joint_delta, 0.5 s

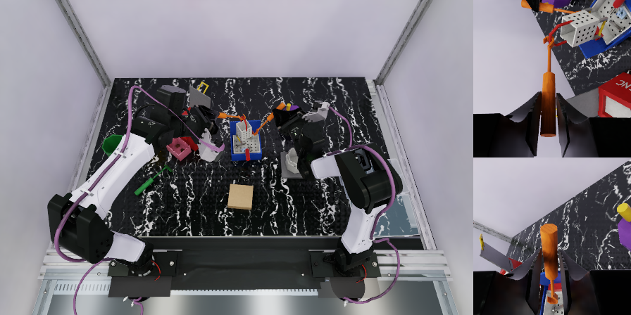R joints 20 107 43 66 5 49, 466 -119 159, 96 26 1, 19 -65 -74, 16. L joints -24 81 75 -33 29 109, 362 84 266, 42 -72 -55, -32 45 -84, 16. Camera -176 11 952, 51 1 -86, 0 -100 -1

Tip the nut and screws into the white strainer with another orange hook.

R494511485514500494484 L500500500500500500484
